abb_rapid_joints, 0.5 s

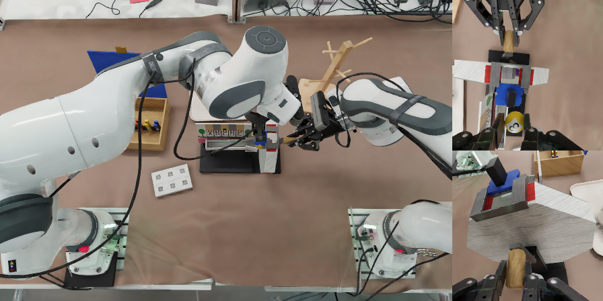R joints 0 -22 36 -157 79 129 -109, 281 -180 205, -12 67 -73, 98 -1 -18, 23. L joints -81 13 20 -95 -10 109 26, 257 -49 333, -5 -5 -100, -99 -9 6, 25. Camera -43 27 1046, 32 1 -95, 0 -100 -1
T_ROB_R: MoveAbsJ [0.3,-21.7,35.7,-157.2,78.7,129.0,-109.0], vmax, fine, tool0;
T_ROB_R: g_MoveTo 23.4;
T_ROB_L: MoveAbsJ [-81.3,12.8,19.8,-95.5,-10.2,108.7,25.6], vmax, fine, tool0;
T_ROB_L: g_MoveTo 24.6;

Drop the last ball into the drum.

T_ROB_R: MoveAbsJ [0.4,-22.7,35.6,-157.5,78.5,128.6,-108.3], vmax, fine, tool0;
T_ROB_R: g_MoveTo 0.3;
T_ROB_L: MoveAbsJ [-86.2,20.6,19.5,-87.3,2.2,110.7,21.1], vmax, fine, tool0;
T_ROB_L: g_MoveTo 0.0;
